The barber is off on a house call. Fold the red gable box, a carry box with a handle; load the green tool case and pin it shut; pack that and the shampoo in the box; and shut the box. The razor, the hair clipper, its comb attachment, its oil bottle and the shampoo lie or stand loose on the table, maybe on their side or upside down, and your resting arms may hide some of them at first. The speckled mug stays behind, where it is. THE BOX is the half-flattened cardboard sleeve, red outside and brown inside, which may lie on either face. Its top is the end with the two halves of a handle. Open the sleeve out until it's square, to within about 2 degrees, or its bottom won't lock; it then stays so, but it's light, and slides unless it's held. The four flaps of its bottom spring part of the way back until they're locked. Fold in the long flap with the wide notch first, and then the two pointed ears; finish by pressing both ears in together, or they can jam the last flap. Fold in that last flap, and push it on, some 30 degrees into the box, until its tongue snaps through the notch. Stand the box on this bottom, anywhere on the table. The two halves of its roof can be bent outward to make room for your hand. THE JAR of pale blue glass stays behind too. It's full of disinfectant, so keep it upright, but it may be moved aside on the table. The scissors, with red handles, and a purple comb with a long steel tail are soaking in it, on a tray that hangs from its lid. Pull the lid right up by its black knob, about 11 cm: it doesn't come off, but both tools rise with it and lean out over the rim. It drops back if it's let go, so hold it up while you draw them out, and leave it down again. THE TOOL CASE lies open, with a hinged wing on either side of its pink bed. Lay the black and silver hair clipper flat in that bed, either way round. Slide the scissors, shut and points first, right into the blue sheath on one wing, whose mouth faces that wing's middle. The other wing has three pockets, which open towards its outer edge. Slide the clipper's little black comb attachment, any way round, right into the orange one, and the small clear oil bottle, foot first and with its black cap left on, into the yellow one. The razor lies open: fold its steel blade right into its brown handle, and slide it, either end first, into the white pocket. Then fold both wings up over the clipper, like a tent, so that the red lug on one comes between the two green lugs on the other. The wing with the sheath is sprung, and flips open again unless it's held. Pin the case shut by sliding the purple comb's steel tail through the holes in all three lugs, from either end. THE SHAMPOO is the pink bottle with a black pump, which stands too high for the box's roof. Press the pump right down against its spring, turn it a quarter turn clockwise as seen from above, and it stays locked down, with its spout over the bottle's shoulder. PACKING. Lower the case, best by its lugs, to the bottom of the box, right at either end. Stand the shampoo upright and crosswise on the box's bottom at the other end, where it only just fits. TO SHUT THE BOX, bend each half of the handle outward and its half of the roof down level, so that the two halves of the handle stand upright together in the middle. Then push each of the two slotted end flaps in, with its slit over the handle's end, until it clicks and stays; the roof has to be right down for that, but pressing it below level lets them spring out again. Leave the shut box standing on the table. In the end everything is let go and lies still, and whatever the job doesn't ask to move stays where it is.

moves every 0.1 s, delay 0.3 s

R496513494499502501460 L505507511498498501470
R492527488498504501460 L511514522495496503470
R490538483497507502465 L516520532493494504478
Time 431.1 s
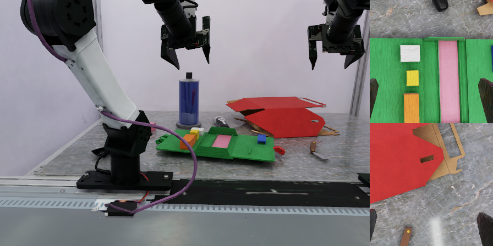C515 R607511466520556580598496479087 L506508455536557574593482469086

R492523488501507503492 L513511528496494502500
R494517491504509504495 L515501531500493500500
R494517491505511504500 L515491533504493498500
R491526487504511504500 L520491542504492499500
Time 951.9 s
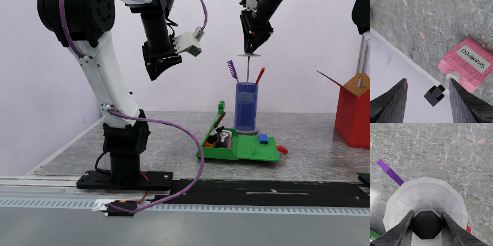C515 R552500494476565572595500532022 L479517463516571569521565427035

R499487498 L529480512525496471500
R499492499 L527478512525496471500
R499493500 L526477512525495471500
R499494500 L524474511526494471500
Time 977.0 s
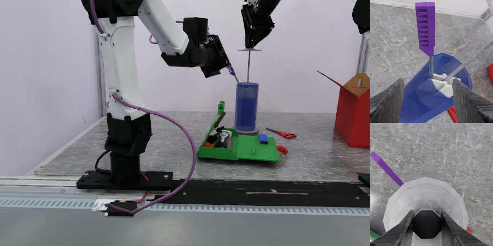C515 R552496494475563574595499533022 L532513488547504588578451460041

hold
hold
hold
hold
hold
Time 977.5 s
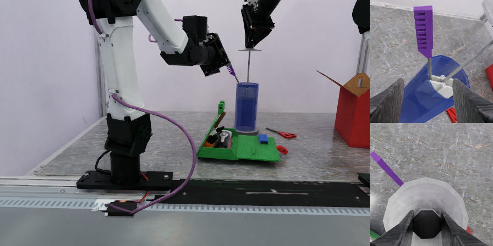C515 R552496494475563574595499533022 L532512488547503588578451461041

L504502506
L507504511498499500500
L510505516
L514504521497499500500
L515500523
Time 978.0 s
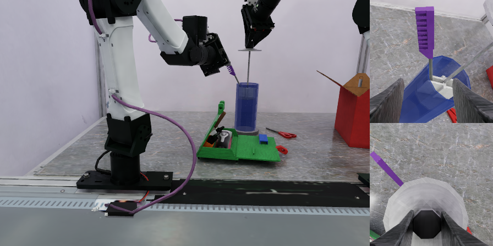C515 R552496494475563574595499533022 L532512488546503589578451461041

L515497523
L513497521
L512498519
L510497517
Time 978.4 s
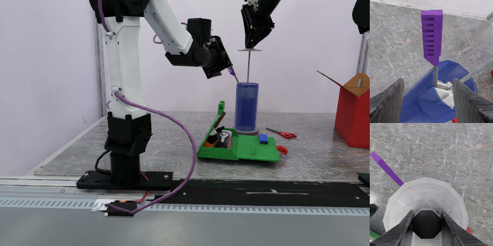C515 R552496494475563574595499533022 L535515493545506589579451464041

L508496513
L507496513
L507496513
L508497514
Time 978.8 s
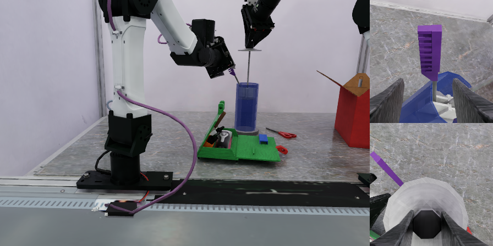C515 R552496494475563574595499533022 L537515497545507589579451464041

L509498514
L509498512
L507497510
L506496507
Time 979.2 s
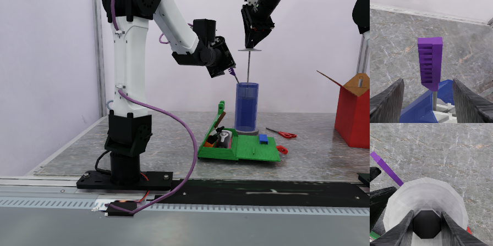C515 R552496494475563574595499533022 L538515499544507589579451464041

L505496506
L506497506
L506497506
L505497505
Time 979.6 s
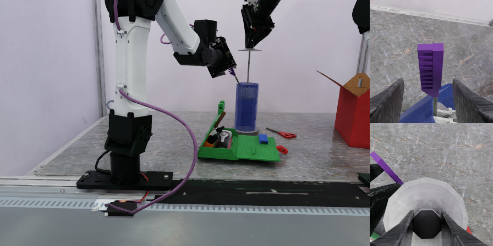C515 R552496494475563574595499533022 L538515500544507589579451464041

L503499502
hold
hold
L501500500500501500460
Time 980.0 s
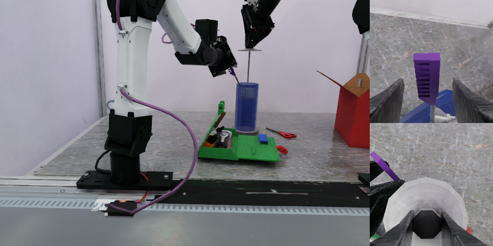C515 R552496494475563574595499533022 L539515502544506589579450464041

L501500500500501500460
L501500500500500500472
L500501500500500500484
L500500500500500500484
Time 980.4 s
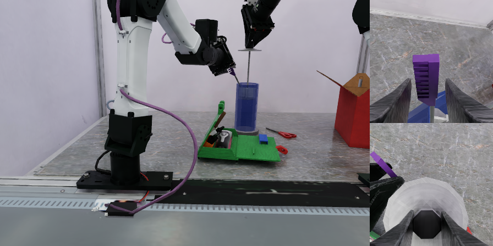C515 R552496494475563574595499533022 L540514502545506589579450464017

L500500500500500500484
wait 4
L497494501
L493487503
L490481504
L486474505
L484468505
L480462506504498499490
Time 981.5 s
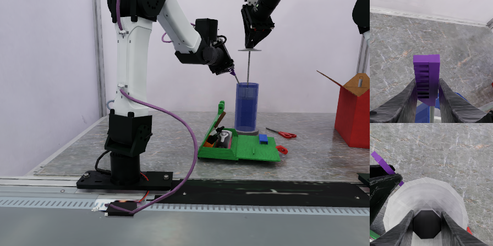C515 R552496494475563574594500533022 L540514502546508588579450463017

L477455507505496498490
L474449508507495498490
L461450514507495498490
R502501500 L448450519507495498490
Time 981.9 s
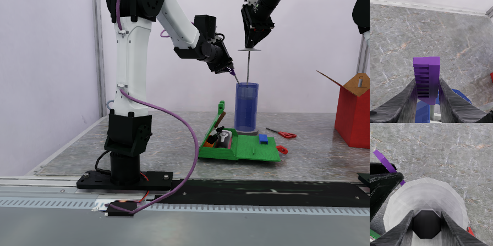C515 R551495494475562574595500532022 L539514503550514586578450463017

R502502499 L451451518509494497490
R505503499 L445452521511492499490
R509505498498502497490 L450461515506493502490
R511505497497502496490 L454469510499496504490
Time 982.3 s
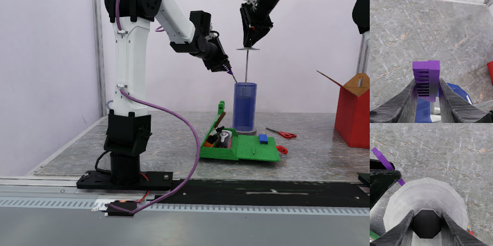C515 R549494494472560575594501534022 L536514504555520581575446462017

R512505496497502496490 L455477507494497506490
R514505497497503496490 L456484504490498507490
R516505497497504496490 L462498498486501509490
R516505498497504496490 L472521488480506512490
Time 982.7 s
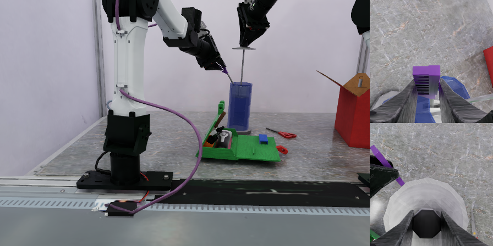C515 R547494494470559575593502536022 L532513504560525576573444461017

R516505498497504496490 L479539482475509514490
R516505498497505496490 L485549479472512514490
R515504498497504497490 L494549474470515511490
R514503499498504497490 L497542471471517509490
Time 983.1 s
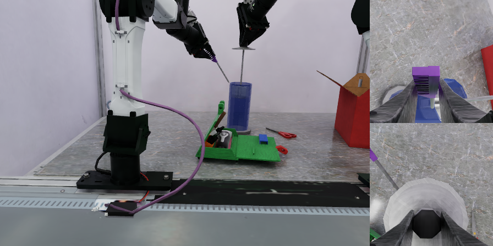C515 R547495494469560574593502537022 L521506507559536573575443467017

R512501500499504498490 L496535470472517508490
R509498502500503499490 L494531469473517507490
R506496503501503500490 L494531467472517507490
R503495503502502501490 L495532465471517506490
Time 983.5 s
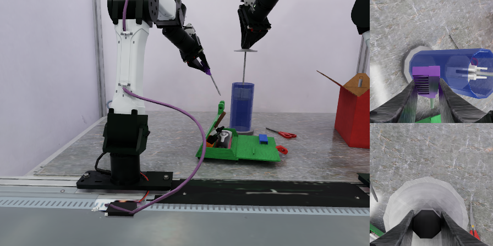C515 R549497493472563572593501536022 L519518504561559553578443473017

R502494504503502501490 L495531464471517506490
R501493504503501501490 L494530463471517505490
R500494503503501501490 L495521466477514504490
R500494503503501501490 L495516467478513503490
